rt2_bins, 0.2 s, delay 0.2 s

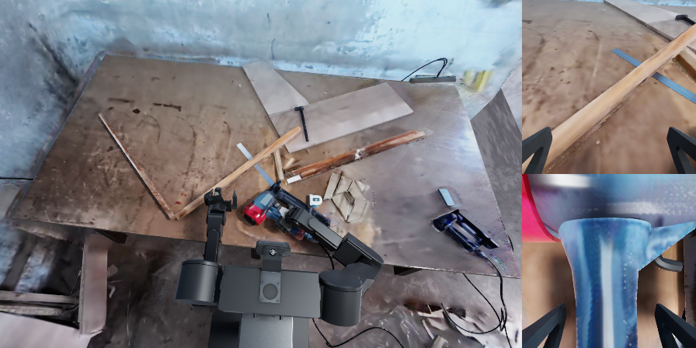R 365 -50 38, 25 40 -89, 86 -51 1, 76. L 436 230 126, 93 1 -36, 2 -100 3, 99. Camera -82 29 1271, 48 3 -88, 9 -100 2

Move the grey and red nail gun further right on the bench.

0 128 127 128 128 128 128 60 128 128 128 128 128 128 2
